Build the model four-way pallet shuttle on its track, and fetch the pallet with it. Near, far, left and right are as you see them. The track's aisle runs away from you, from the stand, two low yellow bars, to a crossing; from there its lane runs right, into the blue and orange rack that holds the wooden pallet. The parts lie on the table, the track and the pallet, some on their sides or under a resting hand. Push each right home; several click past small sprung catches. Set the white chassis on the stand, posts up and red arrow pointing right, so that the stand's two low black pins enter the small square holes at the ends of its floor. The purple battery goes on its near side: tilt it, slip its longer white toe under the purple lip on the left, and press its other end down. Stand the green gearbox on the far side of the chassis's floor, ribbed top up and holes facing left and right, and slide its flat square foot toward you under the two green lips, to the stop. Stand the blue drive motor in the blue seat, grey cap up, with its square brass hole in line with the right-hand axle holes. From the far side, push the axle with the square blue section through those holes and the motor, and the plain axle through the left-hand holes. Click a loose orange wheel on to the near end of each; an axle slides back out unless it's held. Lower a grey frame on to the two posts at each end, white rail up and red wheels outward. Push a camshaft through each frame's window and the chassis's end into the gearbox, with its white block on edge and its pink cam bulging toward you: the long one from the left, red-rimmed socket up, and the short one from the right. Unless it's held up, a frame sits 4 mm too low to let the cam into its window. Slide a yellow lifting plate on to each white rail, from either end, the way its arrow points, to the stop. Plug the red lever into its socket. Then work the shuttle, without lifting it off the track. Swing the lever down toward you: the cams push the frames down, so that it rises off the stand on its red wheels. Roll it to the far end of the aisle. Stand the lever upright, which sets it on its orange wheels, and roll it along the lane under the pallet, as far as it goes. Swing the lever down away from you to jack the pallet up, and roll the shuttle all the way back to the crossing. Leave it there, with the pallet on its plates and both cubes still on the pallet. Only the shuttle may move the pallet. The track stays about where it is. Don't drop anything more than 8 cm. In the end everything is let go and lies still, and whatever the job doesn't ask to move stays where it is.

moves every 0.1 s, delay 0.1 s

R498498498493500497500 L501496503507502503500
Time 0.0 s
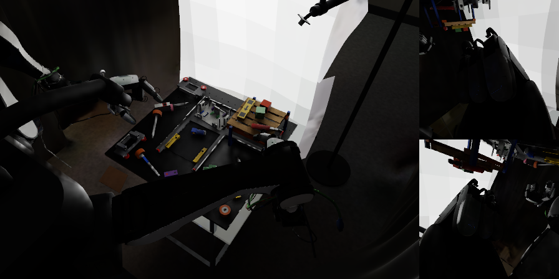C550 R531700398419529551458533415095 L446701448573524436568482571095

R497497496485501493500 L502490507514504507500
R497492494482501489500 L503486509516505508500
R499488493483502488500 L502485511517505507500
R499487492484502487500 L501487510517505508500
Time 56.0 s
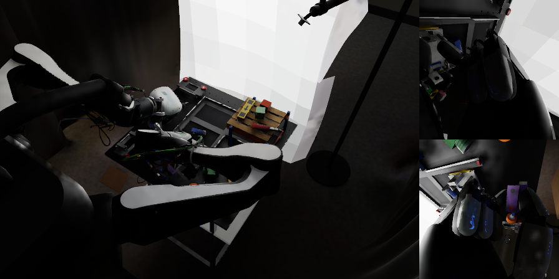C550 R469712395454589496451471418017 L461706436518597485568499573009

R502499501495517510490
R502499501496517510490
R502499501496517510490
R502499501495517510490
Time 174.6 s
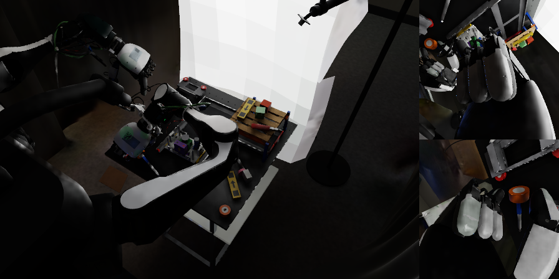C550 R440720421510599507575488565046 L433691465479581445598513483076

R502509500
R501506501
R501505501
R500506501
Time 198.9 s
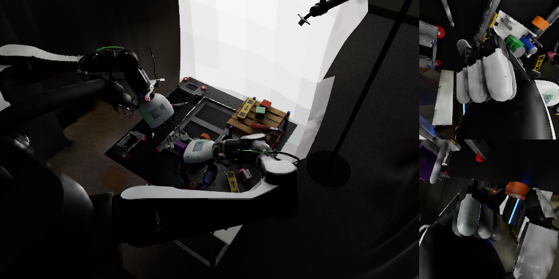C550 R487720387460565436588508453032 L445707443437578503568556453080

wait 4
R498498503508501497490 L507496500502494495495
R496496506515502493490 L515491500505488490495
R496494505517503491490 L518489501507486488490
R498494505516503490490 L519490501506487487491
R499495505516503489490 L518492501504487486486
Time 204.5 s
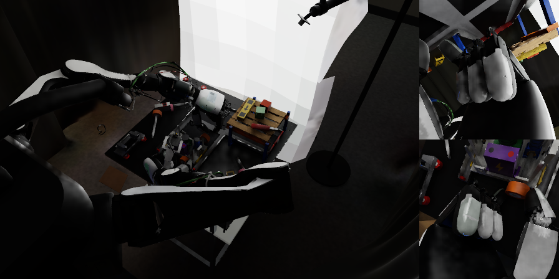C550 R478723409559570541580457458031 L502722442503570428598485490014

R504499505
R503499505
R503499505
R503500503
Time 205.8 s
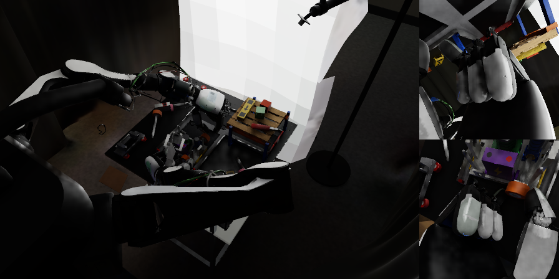C550 R479723410558570541580457459031 L502722442504570428598485490014

R501498500
R502499502
R502499501
R502499501
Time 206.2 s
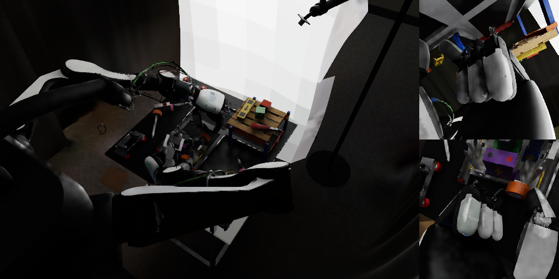C550 R479723410558570541580457458031 L502722442504570428598485490014

hold
hold
hold
hold
hold
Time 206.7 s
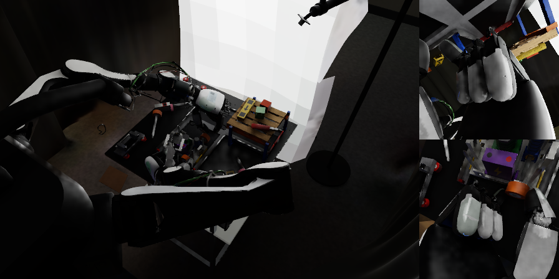C550 R479723410558570541580457459031 L502722442504570428598485490014

L499500498
L498500496
L497500495
L496500495
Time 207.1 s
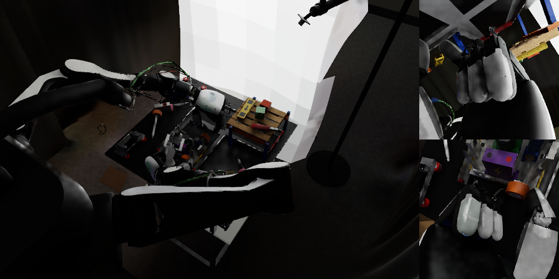C550 R479723410558570541580457459031 L502722441503570429598485490014

L496500496
L496499495
L496499494
L495500492
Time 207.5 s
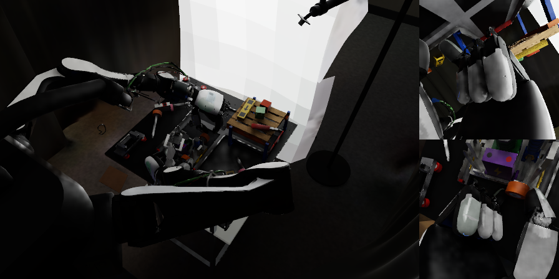C550 R479723410558571541581457459031 L501721441505571430598485491014

L496501491
L496502490
L496502491
L496503489
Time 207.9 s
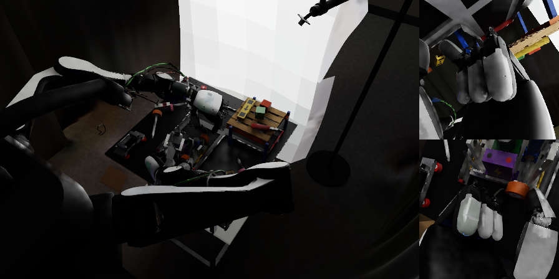C550 R479723410558570541581457459031 L500721440506571430598484492014

L496503488
L496504487
L496505485
L496505484
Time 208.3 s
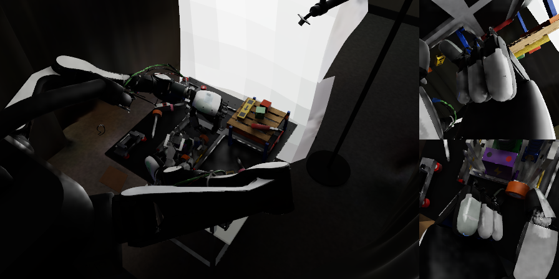C550 R479723410558571541580457459031 L499721440507572431598484493014

L495505482497502501500
L500500500500500500500
hold
hold
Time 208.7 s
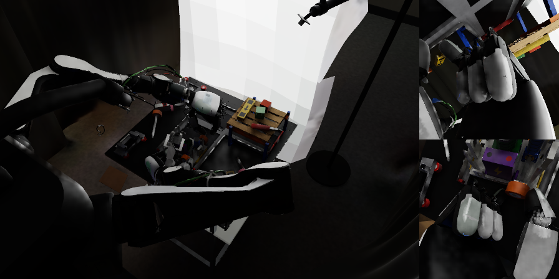C550 R479722410558570541580457458031 L499721439507572431599484494013

L500500497
L500500497
L500500498
L502500504
L505500508
L502490511
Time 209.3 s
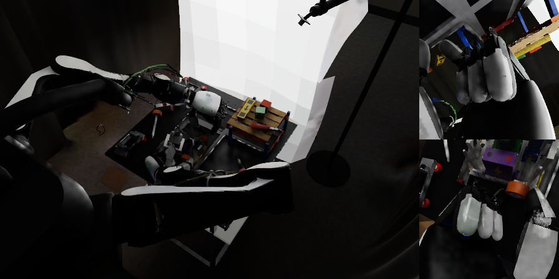C550 R479722410558570541580457458031 L499722440506571430599484493013

L498479513
L494471515
L491469517
L492481512
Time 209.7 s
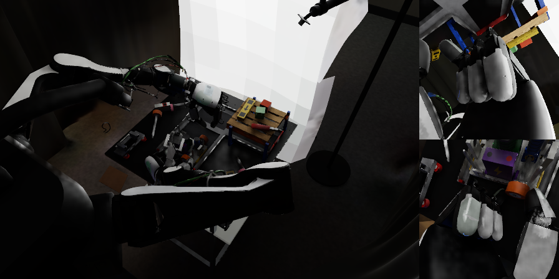C550 R479722410558570541580457458031 L498713444506571430599485493013

L496492506
L498500501
L499501499
hold
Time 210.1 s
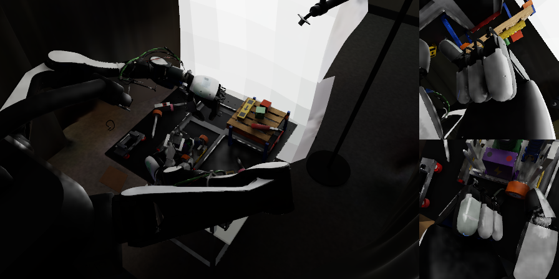C550 R479722410558570541580457459031 L498710446507572431598484493013

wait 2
R499500500500500500516 L486499506506499501511
R500500500501500500516 L472498512512499502511
R500500500501500500514 L466496516513498502507
R497496498500500500508 L464496520513497501518
R492494494498500501506 L463497520514497501517
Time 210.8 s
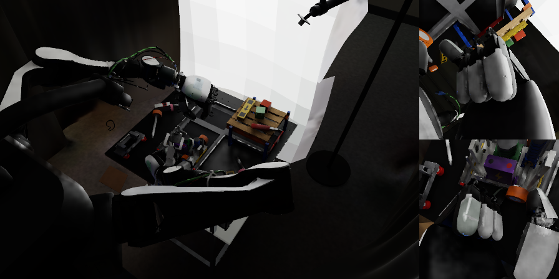C550 R479721411559568543580457458036 L488710450505582443599487491019

R491492493498500502506 L464499517513498502514
R490492493498501502505 L464500517513498502521
R490491493498501501505 L463503518513498502519
R489492493498500502505 L464503516512497502514
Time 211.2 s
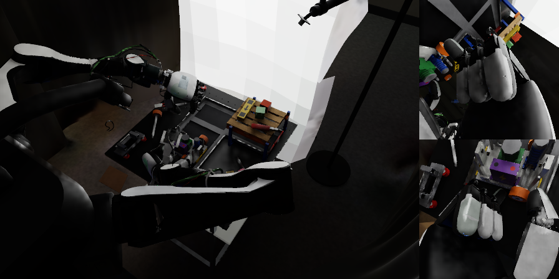C550 R477716410560568543579456457037 L476710456505592460599490489035

R491497494498500503505 L464504516512497503515
R495501495498500502505 L463505516512498503512
R497503496498500501505 L465506515511498502510
R498503496 L466507514510497502507
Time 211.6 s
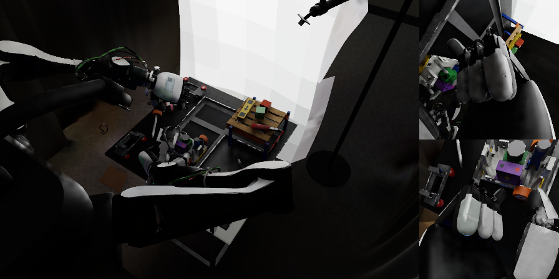C550 R475715410559568543580457458037 L463712463503598478599495489044

R497503496 L469507512509497502506
R497503496 L474507509507497502505
R497503496 L481505506504498501505
R497503496 L485505505504498501505
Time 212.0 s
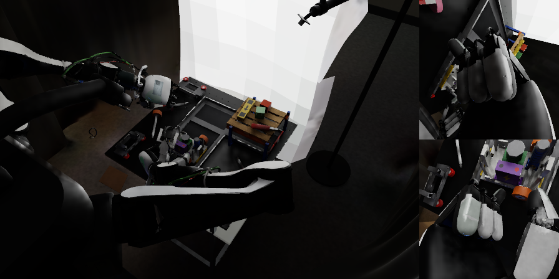C550 R476715410559568543580457458037 L454714467502599490600497491045

R497503496 L486505505504499501505
R497503497 L488505502502499501500
R498502498 L490503503502499501500
R498501499 L492502503502499500500
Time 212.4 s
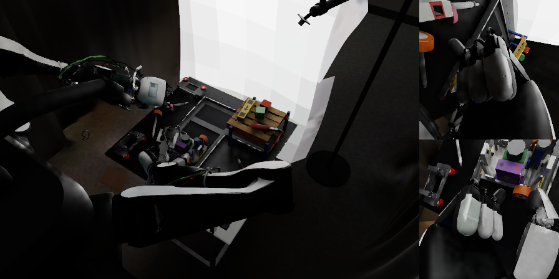C550 R475715410559569542580457458038 L450716469501600495600499492046

R499501499 L492503503502499500500
L491503502502499501500
R499501499 L492503502
R499501499 L495502501
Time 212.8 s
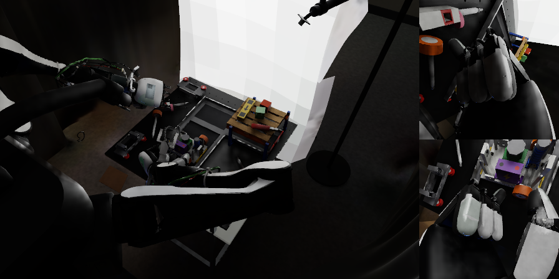C550 R475715409559569542580457458038 L448717470500600498600500492046

R498501499 L497501501
L498499501
L498499502
L498499502
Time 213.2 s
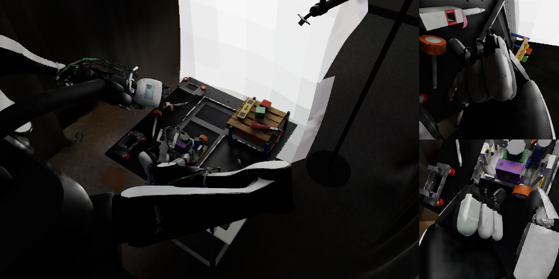C550 R475715409559569542580457458038 L447717470500600498600500492046

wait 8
L504504498501500500496
L508508496502501500500
L510512492
L510512490
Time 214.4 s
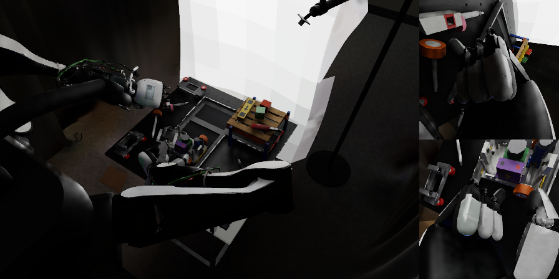C550 R475715409559569542580457458038 L448718470501600501600500492046

L507509493499501500500
L504508496
L502508498
L501508498
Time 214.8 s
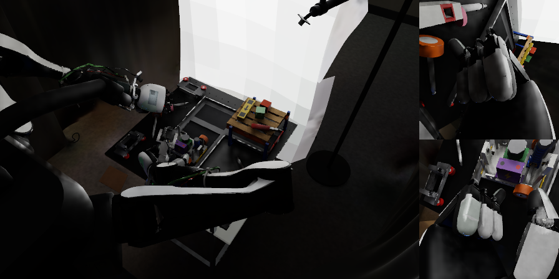C550 R475715409559569542580457458038 L450722468500600500600500491046

L501508499
L501508499
L501508499
L501505499500500500460
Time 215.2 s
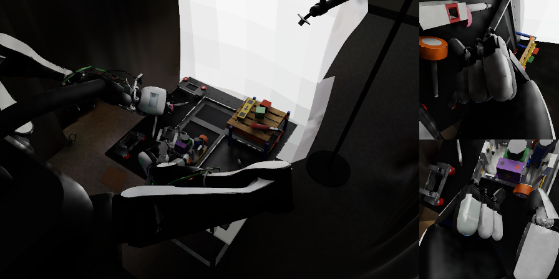C550 R475715409559569542580457458038 L450724468500600500600500491046

L501503500500500500460
L500501500500500500470
L500501500500500500471
L500501500500500500471
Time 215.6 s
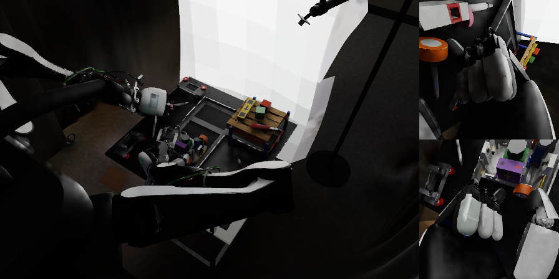C550 R475715409559569542580457458038 L450724468501600501600500491033

hold
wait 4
L500488499
L500476499
L500479502
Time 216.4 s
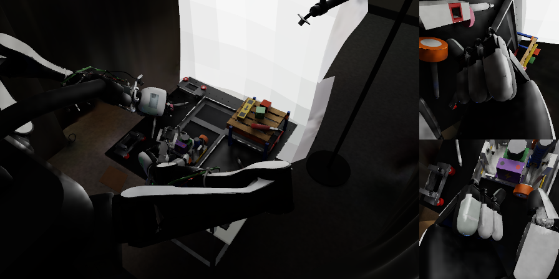C550 R475715409559569542580457458038 L450722467499600499600501491033

L500488503
L499497501
hold
hold
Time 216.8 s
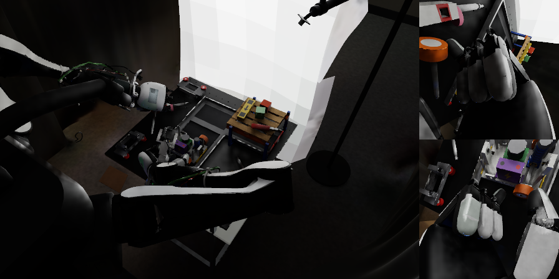C550 R475715409559569542580457458038 L450719468500600501600500491033

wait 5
R507492497497502502509 L508490501499503501490
R514483494494503503509 L516482502499505501490
R520478494493505504513 L525476507502508500490
R524479494492507505512 L527480508501508500490
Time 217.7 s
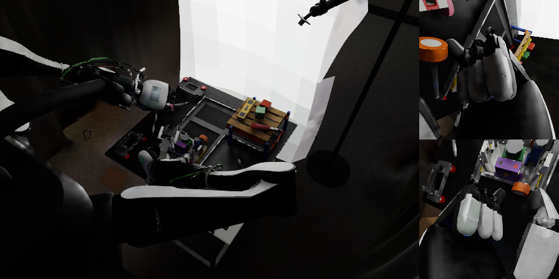C550 R477711407557574537581457461042 L455714466498600496599501486033

R523484495492507505516 L534485507502511500490
R521487495492507505513 L539490504501513500490
R518490496493506504510 L537494501500511500490
R518491497492507504515 L538496500499511501490
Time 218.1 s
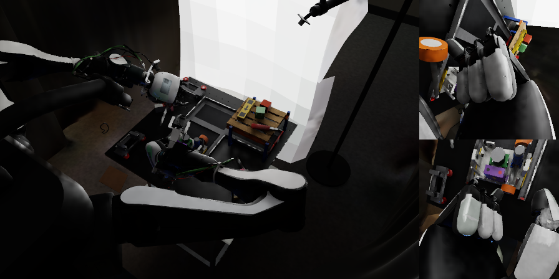C550 R483705406554580527582457461052 L467710468497600496596501472033

R520491498491507504514 L539496499498512501490
R519491499492507505511 L539496500498512501490
R522493499489508506518 L541498498497512501490
R526494500487508507516 L542500498498513501490
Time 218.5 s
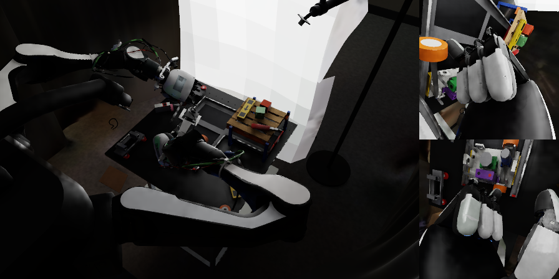C550 R489703405551585513582457462064 L479708468494600493591502458033

R521496501490507505512 L532500497498509500490
R521501502489507505515 L530509495498508501490
R522505503487506506513 L531518497498509501490
R517504504490505505510 L525515498498506501490
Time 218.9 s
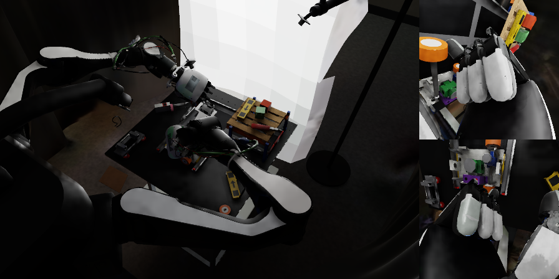C550 R497703405544589495582457462076 L491710468493599493585502447033

R516508505490506505507 L514517494498503501490
R515513505489505506505 L507517494
R514512506491504505500 L503515497499501500490
R512512504492504504500 L500511499
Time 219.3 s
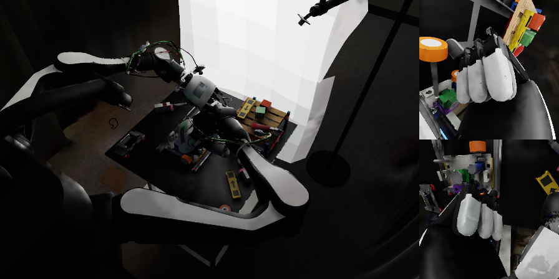C550 R504706407537591480582458461079 L494717466492599491583502444033

R508512502493503503500 L500508499
R506511502495502502500 L500506499
R505509503496501502500 L500505499
R504507502496501502500 L500505500
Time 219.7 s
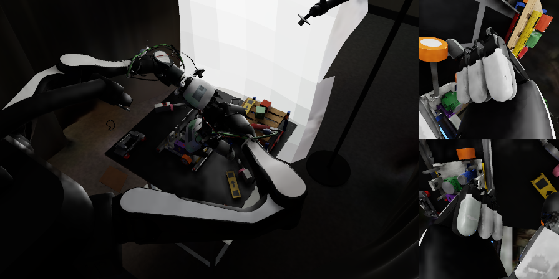C550 R506710408533590473582458461079 L494719465492599491582501443033

R504507502497501501500 L500505500
R504507502497501501500 L500504500
R504507502497501502500 L500504500
R504505502497501501500 L500503500
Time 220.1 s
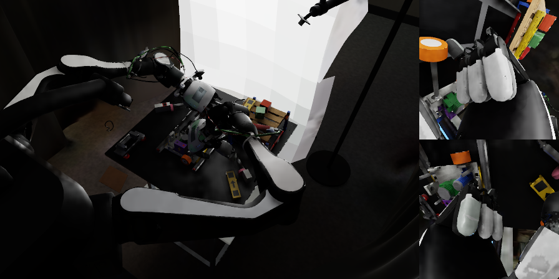C550 R508713409531590468583458462079 L494720465492599490582501443033

R502503501 L500502500
hold
hold
hold
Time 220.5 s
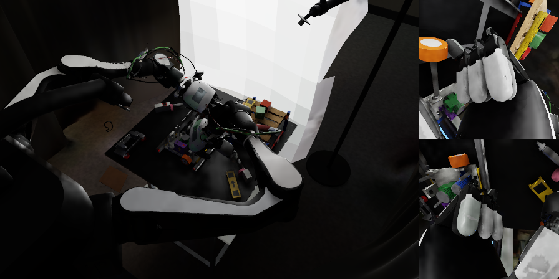C550 R508713409530589467582458462079 L494721465492599490582501443033

hold
L501502500502500499490
L500503499503500499490
L499503498
L499501498
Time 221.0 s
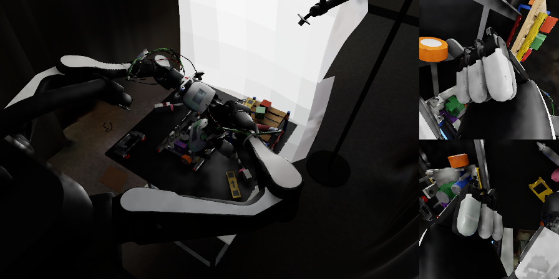C550 R508714409530589467582458462079 L494722465493600493583502444033

hold
hold
hold
L498500499
L497500498500500499490
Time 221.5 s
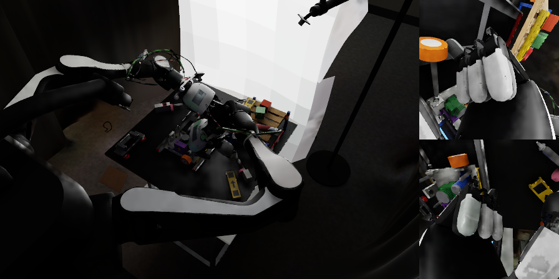C550 R508714409530589467582458462079 L494722465493600493583502444033

L496500496
L495500495
L495500494
L495500494
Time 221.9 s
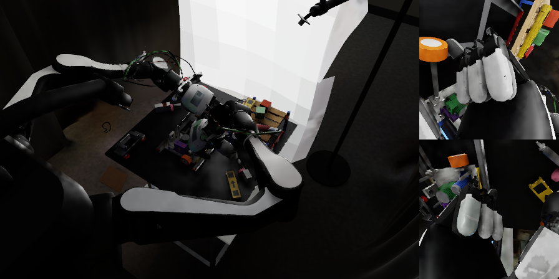C550 R508714409530589467582458462079 L493722463494600493583501444033

L496500495
L496501494
L496501493
L496501494
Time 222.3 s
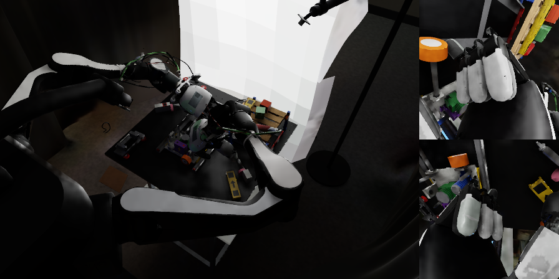C550 R508714409530589467582458462079 L491722461494600493583501444033

L496501494
L495501493
L495501493
L496501493
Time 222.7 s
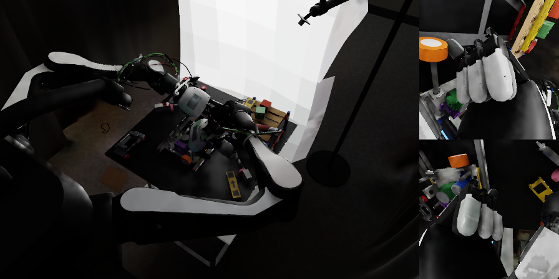C550 R508714409530589467582458462079 L490722459494600493583501444033

L496500494
L496500495
L496500494
L495500494
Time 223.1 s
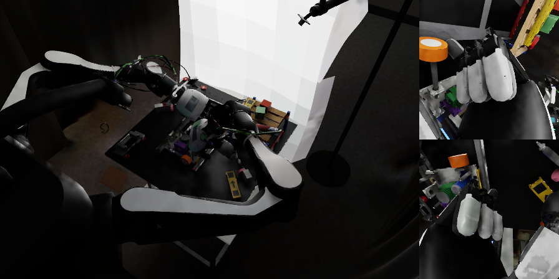C550 R508714409530589467582458462079 L488722457494600493583501444033

L496500495
L496500495
L496500495
L496500494
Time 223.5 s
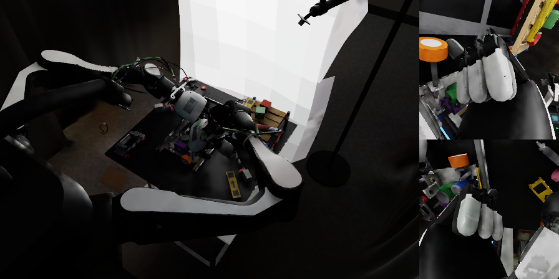C550 R508714409530589467582458462079 L487722455494600493583501444033

L497500497
hold
hold
hold
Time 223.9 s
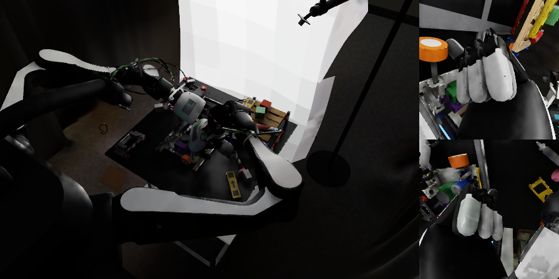C550 R508714409530589467582458462079 L486722454494600493583501444033

hold
L498500498499500499490
L496501495
L496501494
L496501494499500499490
L496500494
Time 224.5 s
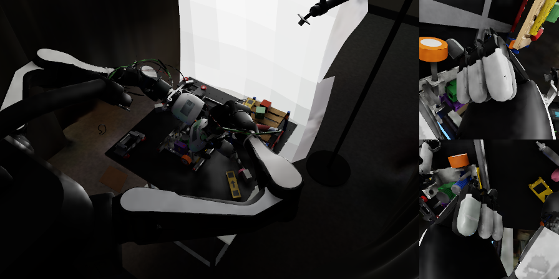C550 R508714409530589467582458462079 L485722452496600492582499443033

L495500494498500499490
L496500494
L496501494498500499490
L496501494
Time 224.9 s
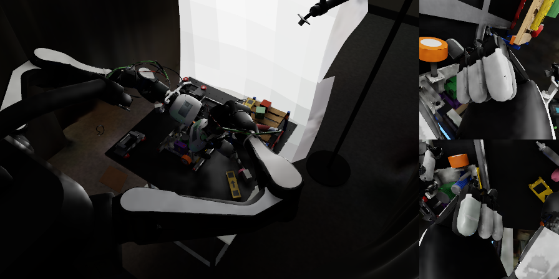C550 R508714409530589467582458462079 L484722450498600491583497444033

L496500494
L496500493
L496500493
L496500494
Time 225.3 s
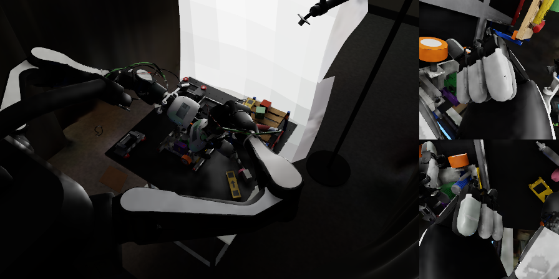C550 R508714409530589467582458462079 L482722448498599490582496444033

L497500495
L497500495
L497500495
L496501494
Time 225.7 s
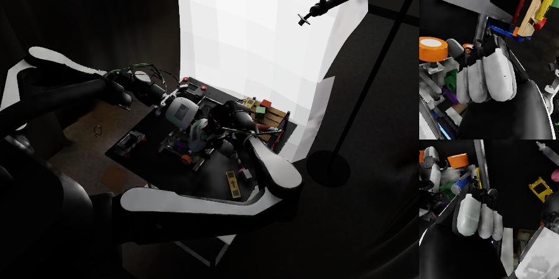C550 R508714409530589467582458462079 L482722447498600491583496444033

L497502494
L498502496
L498502496
L498502496
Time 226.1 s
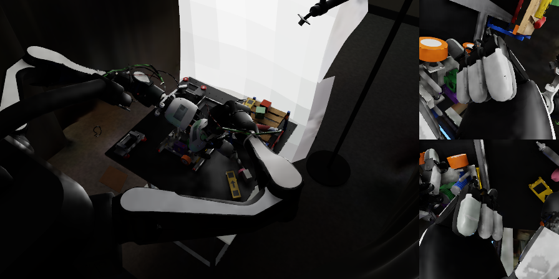C550 R508714409530589467582458462079 L481722447499600491583496444033

L500500500500500500490
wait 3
L500501499497500497490
L500501499495501494490
L498502496494501495490
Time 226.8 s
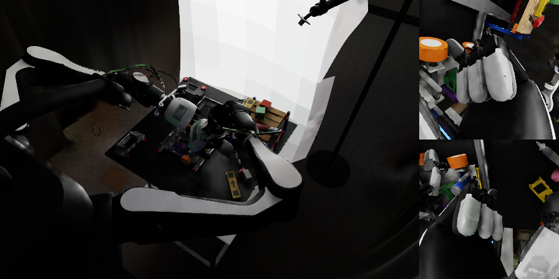C550 R508714409530589467582458462079 L481722446503599488582491444033

L498502495496500498490
L497501495
L497501495
L497502495
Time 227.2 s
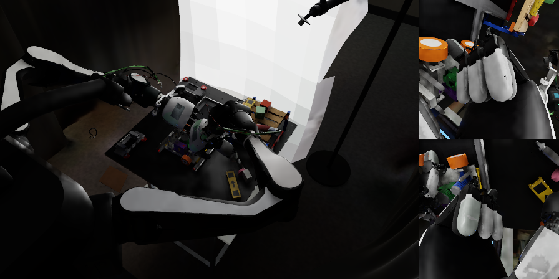C550 R508714409530589467582458462079 L481722446505599486582488445033

L498501496
hold
hold
R501501495504507498500 L500500499499501500516
